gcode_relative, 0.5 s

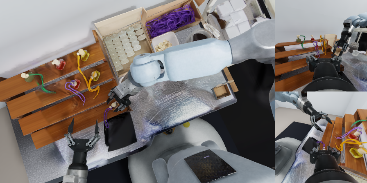R 336 216 147, -21 57 -80, 94 35 1, 40. L 323 324 193, 88 -36 -30, -37 -93 1, 93. Camera 281 113 1021, 9 -3 -100, -34 -94 0

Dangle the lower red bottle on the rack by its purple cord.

T1 G91 G1 X-6.1 Y-41.2 Z24.5 A2.2 B1.3 C-7.6 S40.9
T2 G91 G1 X52.6 Y19.5 Z19.1 A0.7 B1.5 C-8.7 S62.8
